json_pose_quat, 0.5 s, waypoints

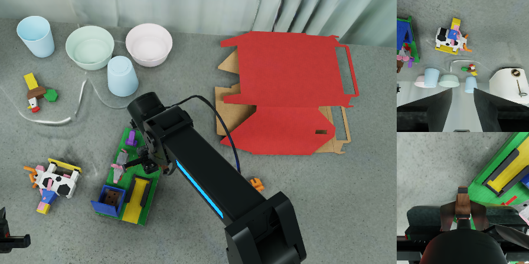R 447 16 57, 14 5 -99, -39 92 -1, 22. L 297 291 210, 70 -1 -71, 1 100 -1, 30. Camera 168 6 853, 40 -9 -91, -2 -100 8
{"right": {"position": [0.447, 0.016, 0.057], "rotation": [0.072, -0.197, 0.978, 0.012], "gripper": 0.022}, "left": {"position": [0.297, 0.291, 0.210], "rotation": [0.381, 0.003, 0.925, -0.004], "gripper": 0.030}}

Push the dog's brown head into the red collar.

{"right": {"position": [0.458, 0.019, 0.056], "rotation": [0.074, -0.195, 0.978, 0.012], "gripper": 0.010}, "left": {"rotation": [0.381, 0.003, 0.924, -0.004], "gripper": 0.031}}
